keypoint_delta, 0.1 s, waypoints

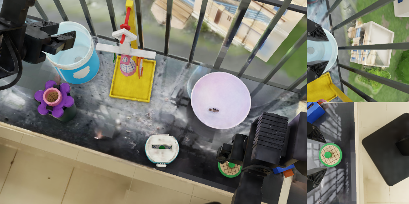R 197 831 100, 0 100 0, -96 0 30, 50. L -209 712 383, 30 77 56, 88 0 -47, 39. Camera 891, 0 96 29, 100 0 0

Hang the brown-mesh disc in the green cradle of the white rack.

R501519500479500506521499493 L500500500503500498495499502
